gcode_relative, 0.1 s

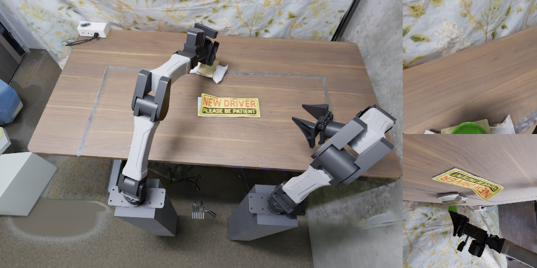R 270 -303 194, 52 71 -47, -79 62 6, 69. L 619 16 89, 78 -44 -45, -49 -87 -1, 46. Camera -177 20 850, 47 1 -88, 5 -100 1

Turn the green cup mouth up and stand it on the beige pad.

T2 G91 G1 X-0.3 Y-0.4 Z0.0 A0.0 B0.0 C0.0 S2.0
